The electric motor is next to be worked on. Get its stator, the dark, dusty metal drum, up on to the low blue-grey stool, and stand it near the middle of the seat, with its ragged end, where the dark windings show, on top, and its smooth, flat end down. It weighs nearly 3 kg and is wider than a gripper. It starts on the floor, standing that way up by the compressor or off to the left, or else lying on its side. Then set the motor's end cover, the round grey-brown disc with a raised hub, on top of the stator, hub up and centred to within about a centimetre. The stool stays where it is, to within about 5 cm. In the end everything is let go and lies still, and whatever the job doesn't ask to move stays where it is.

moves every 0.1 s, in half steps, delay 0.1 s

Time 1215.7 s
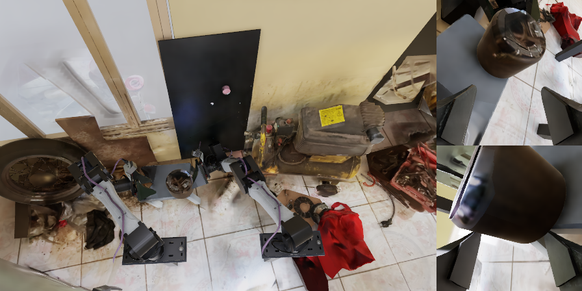C562 R468809360410507458481581555087 L427790351591525533541452423087

R509512494
R528514504500506502500 L470490503505496511500
R546518512503510503500 L444478505508494523500
R555518514503512503500 L437474505509494527500
R550518504506514499500 L437468497498498533500
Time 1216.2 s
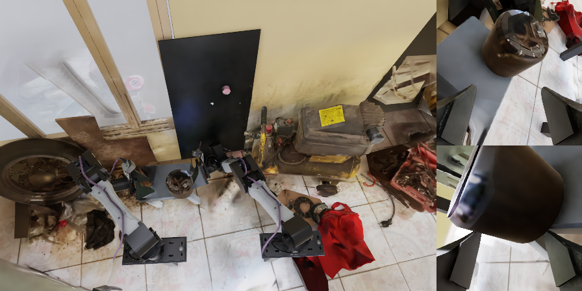C562 R468809362409508460480578560086 L422786353588530537547460421087

R550522496509516496500 L450474487485502539500
R545530489514520488500 L465478475470502538500
R537536493519524483500 L465482475462500538500
R538542497522526478500 L471492472458494537500
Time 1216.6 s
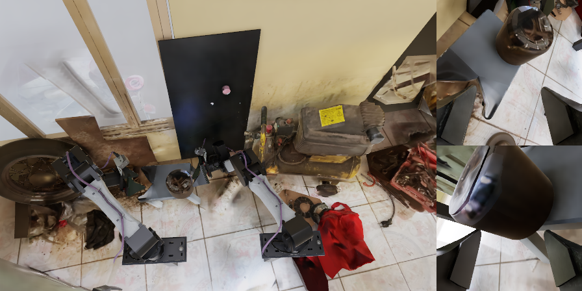C562 R470808364406515470488570571086 L414777353581547535554464424087

R539544501525528475500 L476500467453490534500
R543544500525528475500 L480508460450484533500
R546546493523526476500 L476512459452480532500
R545550481520520479500 L476516452454476532500
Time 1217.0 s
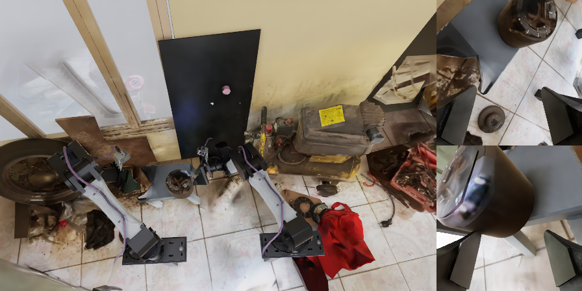C562 R472808369405528488506556583086 L412774349571565528564458435087

R544552469516516480500 L476520450456474531500
R544548461514514482500 L479524447456470531500
R543544457514512482500 L481526445458468531500
R542538459515510484500 L482526445458466531500
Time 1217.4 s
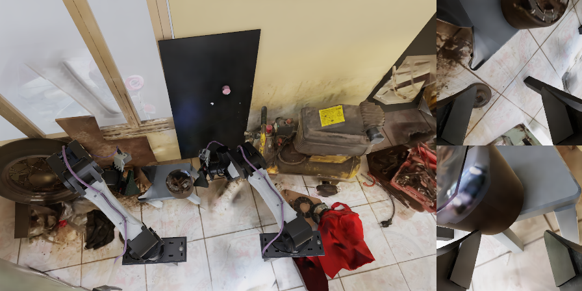C562 R474810368406535500517543589086 L411774341559578522576455453087

R540532460515508486500 L481524447460466532500
R538528460513508487500 L481522447462464532500
R539528458513506487500 L483522447464464531500
R539526456513506487500 L484520444467462533500
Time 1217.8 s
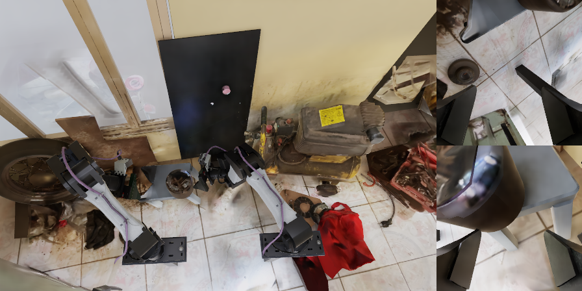C562 R474809366408538509522531592086 L411776333547587515587457474087

R538524454513506487500 L484520444467460533500
R538522454511506487500 L484518444469460534500
R536520454511504487500 L481518449472458536500
R534518455512504489500 L480518449474458537500
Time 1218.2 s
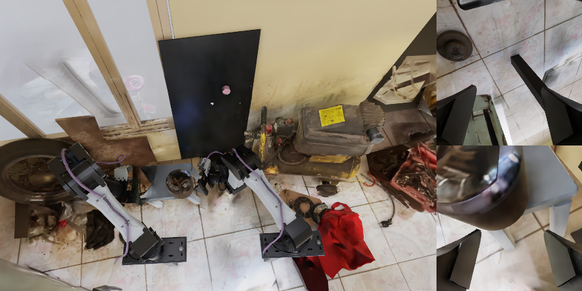C562 R475807363409539517526520595086 L412777325535593508594465496087

R536516454514504488500 L478518450476456539500
R534516455514504488500 L475516455479456540500
R536516452511504487500 L471516458483454541500
R532514455511504487500 L458516473490454546500
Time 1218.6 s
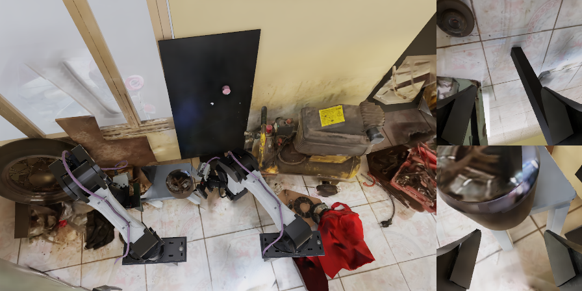C562 R474804359410538523528509596086 L413778317522598503596478518087

R530514456511504487500 L447516486497456548500
R524524461507502486500 L426528508507466546500
R521534466503502487500 L407540525514474542500
R526540471497502486500 L417538524512482534500
